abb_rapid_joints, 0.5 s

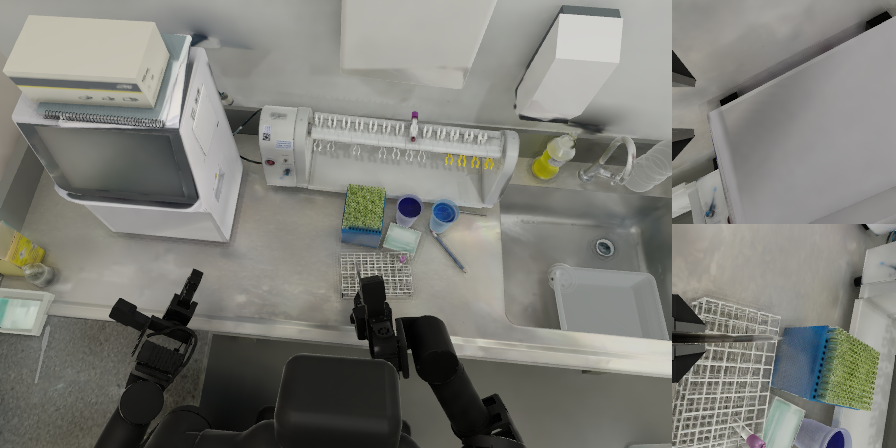R joints -3 -19 26 -139 -87 70 -81, 351 -44 107, 68 19 -70, 28 -96 1, 9. L joints 52 36 18 -134 101 -3 19, 361 362 90, 92 -4 -39, 33 -47 82, 32. Camera 62 6 1159, 41 3 -91, 9 -100 1
T_ROB_R: MoveAbsJ [-3.3,-19.2,26.1,-138.8,-86.9,69.6,-81.4], vmax, fine, tool0;
T_ROB_R: g_MoveTo 9.1;
T_ROB_L: MoveAbsJ [51.9,36.4,18.4,-134.5,101.5,-2.6,19.3], vmax, fine, tool0;
T_ROB_L: g_MoveTo 31.5;

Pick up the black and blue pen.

T_ROB_R: MoveAbsJ [-10.1,-12.7,37.0,-130.1,-80.8,66.0,-81.7], vmax, fine, tool0;
T_ROB_R: g_MoveTo 0.0;
T_ROB_L: MoveAbsJ [52.4,38.7,18.5,-136.0,98.5,-2.0,24.0], vmax, fine, tool0;
T_ROB_L: g_MoveTo 30.3;
